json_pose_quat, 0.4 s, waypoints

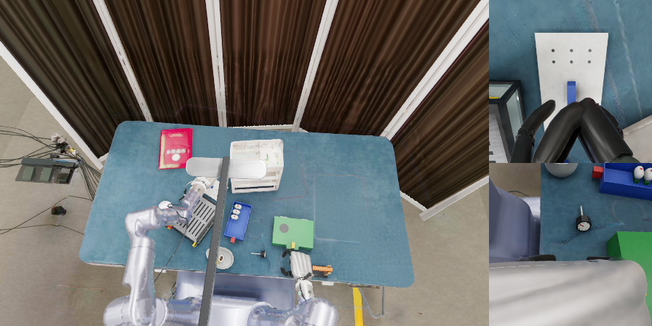R 216 -190 57, 11 68 -73, 99 -7 9, 39, tips -15 95 117, -32 123 143, -31 74 86, -43 74 67, -58 71 57. L 542 155 41, -4 -7 -100, 88 -48 0, 34, tips 21 94 120, 45 119 143, 34 77 77, 47 83 63, 62 81 51. Camera 10 -39 1320, 45 3 -89, 8 -100 1
{"right": {"position": [0.216, -0.190, 0.057], "rotation": [0.220, -0.671, -0.644, -0.296], "gripper": 0.039, "thumb": [-0.015, 0.095, 0.117], "index": [-0.032, 0.123, 0.143], "middle": [-0.031, 0.074, 0.086], "ring": [-0.043, 0.074, 0.067], "little": [-0.058, 0.071, 0.057]}, "left": {"position": [0.542, 0.155, 0.041], "rotation": [0.019, 0.860, 0.508, -0.037], "gripper": 0.034, "thumb": [0.021, 0.094, 0.120], "index": [0.045, 0.119, 0.143], "middle": [0.034, 0.077, 0.077], "ring": [0.047, 0.083, 0.063], "little": [0.062, 0.081, 0.051]}}

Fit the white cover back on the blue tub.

{"right": {"rotation": [0.220, -0.670, -0.644, -0.296], "gripper": 0.045}, "left": {"position": [0.542, 0.152, 0.016], "gripper": 0.032}}
